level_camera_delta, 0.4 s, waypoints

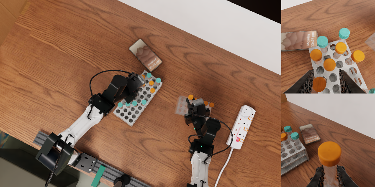R 207 1296 209, -27 33 91, 95 -3 30, 15. L -12 1304 280, 61 65 45, 60 -1 -80, 32. Camera 1470, 0 98 18, 100 0 0

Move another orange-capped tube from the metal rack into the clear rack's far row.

R507510504497504501495 L491510503498496503499
